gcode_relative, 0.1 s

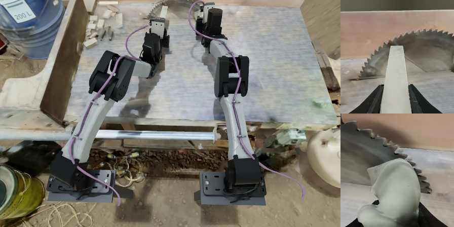R 752 -189 33, 93 14 -35, 15 -99 0, 33. L 663 10 74, 99 -14 2, -14 -99 -1, 23. Camera -63 -41 726, 41 0 -91, 2 -100 0

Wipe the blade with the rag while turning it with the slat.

T1 G91 G1 X0.0 Y0.0 Z0.0 A0.0 B0.0 C0.0 S0.0
T2 G91 G1 X0.0 Y-0.7 Z0.5 A-0.1 B-0.2 C-0.1 S0.1
